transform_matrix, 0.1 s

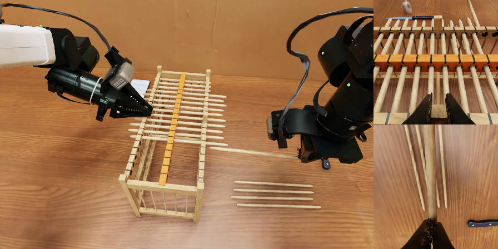R 262 -254 177, 5 -1 -100, 100 -6 5, 5. L 351 80 187, -4 -91 -42, -100 4 0, 12. Camera 23 -31 523, 66 3 -75, 7 -100 2
right matrix: 0.062 0.997 0.053 0.262 0.998 -0.061 -0.013 -0.254 -0.009 0.054 -0.999 0.177; gripper: 0.005
left matrix: -0.015 -0.999 -0.036 0.351 -0.415 0.039 -0.909 0.080 0.910 0.001 -0.415 0.187; gripper: 0.012

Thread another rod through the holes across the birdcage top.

right matrix: 0.060 0.997 0.054 0.263 0.998 -0.060 -0.005 -0.253 -0.002 0.054 -0.999 0.176; gripper: 0.000
left matrix: -0.002 -0.999 -0.048 0.352 -0.420 0.044 -0.906 0.080 0.908 0.018 -0.420 0.181; gripper: 0.000
